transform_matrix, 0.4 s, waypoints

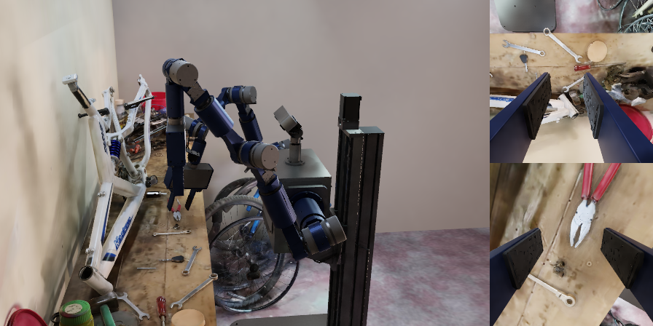R 455 -93 58, 31 -16 -94, -88 -42 -22, 62. L 439 391 329, 0 0 -100, 0 100 0, 33. Base. Head 0 42. Camera 402 1659 855, -10 -93 -34, -99 11 0
right matrix: 0.359 -0.881 0.309 0.455 -0.893 -0.420 -0.160 -0.093 0.271 -0.219 -0.938 0.058; gripper: 0.062
left matrix: -1.000 0.004 0.003 0.439 0.004 1.000 0.004 0.391 -0.003 0.004 -1.000 0.329; gripper: 0.033
base: 0.000 0.000 0.000
head: 0.000 0.731

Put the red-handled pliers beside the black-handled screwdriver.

right matrix: 0.127 -0.975 0.181 0.453 -0.970 -0.160 -0.184 -0.124 0.209 -0.153 -0.966 0.052
left matrix: -1.000 0.003 0.004 0.439 0.003 1.000 0.005 0.391 -0.004 0.005 -1.000 0.329; gripper: 0.031
head: 0.000 0.730
